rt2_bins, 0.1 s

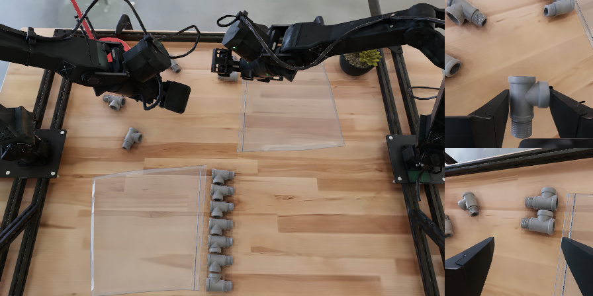R 201 -18 98, 50 38 -78, 14 -92 -36, 62. L 133 143 81, 35 -39 -85, -43 -87 22, 35. Camera -289 18 749, 39 -1 -92, 1 -100 1

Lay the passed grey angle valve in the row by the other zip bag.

0 123 126 133 144 121 137 37 128 122 135 99 142 145 255
